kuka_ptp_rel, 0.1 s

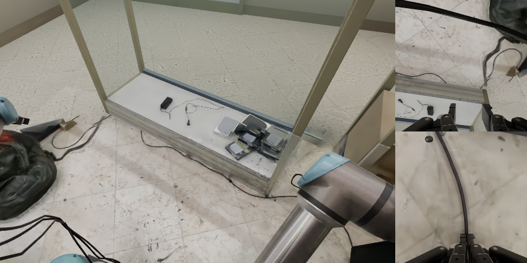R joints 64 -37 91 -145 -90 67, 659 -448 30, 0 0 -100, 100 -4 0, 4. L joints 140 -91 106 -130 -117 45, 350 720 511, 59 -1 -81, 0 100 0, 40. Camera 18 -74 1088, 63 21 -75, 32 -95 0

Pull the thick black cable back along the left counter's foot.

R: PTP_REL {A1 0.11, A2 -1.17, A3 0.63, A4 0.49, A5 0.14, A6 0.82}
R: GRIP(0.1)
L: GRIP(39.6)
